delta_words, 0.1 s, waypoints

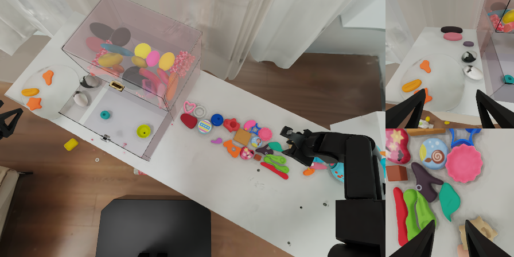R 346 641 89, -21 97 12, 51 0 86, 40. L -557 522 193, 33 46 83, 93 0 -37, 68. Camera 686, 1 97 24, 100 -1 0

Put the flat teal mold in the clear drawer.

R left 2 down 2 away 1 tipaway 1 tipleft 1 open 1 L right 0 tipaway 0 open 2
